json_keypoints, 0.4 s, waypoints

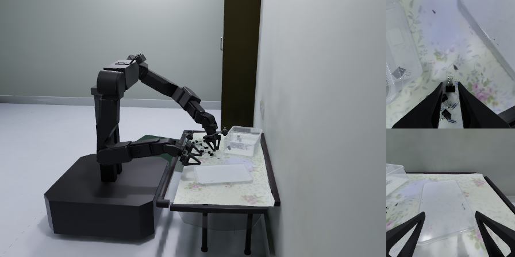R 438 -217 105, 93 1 -37, 2 -100 1, 99. L 505 42 49, 28 -17 -95, -47 -88 2, 30. Camera 598 -1754 828, -12 93 -34, 99 12 0
{"right": {"points": [326.7, -218.8, 149.0, 437.0, -157.4, 104.1, 439.3, -276.6, 105.2]}, "left": {"points": [471.9, 61.8, 163.0, 493.8, 19.9, 49.9, 517.0, 63.9, 49.1]}}

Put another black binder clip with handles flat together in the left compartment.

{"right": {"points": [326.0, -219.3, 146.3, 436.3, -157.9, 101.4, 438.6, -277.1, 102.4]}, "left": {"points": [470.3, 61.3, 137.4, 493.8, 19.6, 24.5, 517.8, 64.0, 24.4]}}
